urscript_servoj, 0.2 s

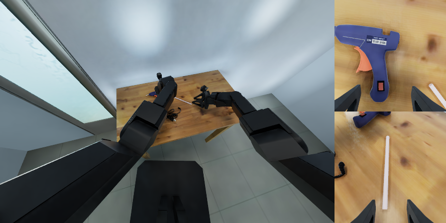R joints -33 22 24 -48 -6 59 5, 628 -155 43, 36 75 -56, 90 -43 0, 35. L joints 36 13 -23 51 5 49 -66, 665 58 59, 33 15 -93, 40 -91 0, 59. Torso joints 50. Base. Camera 218 25 588, 51 1 -86, 1 -100 0
servoj([-0.5702, 0.3858, 0.4244, -0.8445, -0.1085, 1.0295, 0.0815]) # right
rq_move(165) # right
servoj([0.6327, 0.2188, -0.3946, 0.8818, 0.0936, 0.8570, -1.1568]) # left
rq_move(106) # left
set_torso([0.050])
set_base([0.000, 0.000, 0.0000])

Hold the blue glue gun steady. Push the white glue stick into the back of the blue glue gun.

servoj([-0.5702, 0.3857, 0.4252, -0.8445, -0.1173, 1.0278, 0.0885]) # right
rq_move(162) # right
servoj([0.6328, 0.2188, -0.3946, 0.8804, 0.0936, 0.8570, -1.1594]) # left
rq_move(103) # left
set_base([0.000, 0.000, -0.0002])
